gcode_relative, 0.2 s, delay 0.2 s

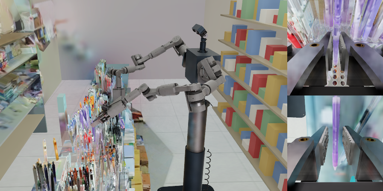R 535 -188 33, 0 -1 -100, 100 2 0, 20. L 678 504 276, 81 0 -59, 1 -100 1, 8. Camera 556 1836 912, -10 -93 -34, -99 10 0

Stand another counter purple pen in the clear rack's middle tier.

T1 G91 G1 X0.5 Y-0.4 Z-1.0 A0.0 B0.0 C0.0 S21.6
T2 G91 G1 X0.5 Y-0.4 Z-3.4 A0.0 B0.0 C0.0 S1.9
